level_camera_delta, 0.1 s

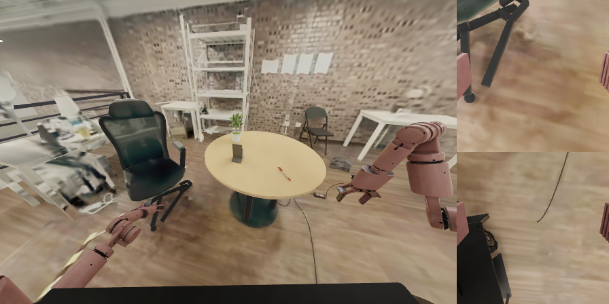R 526 473 365, 2 100 10, 99 0 -15, 81. L -449 717 529, -2 65 76, 100 2 1, 81. Base. Camera 611, 0 52 86, 100 0 0

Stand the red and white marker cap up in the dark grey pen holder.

R500500500500500500500 L500500500 B509497508
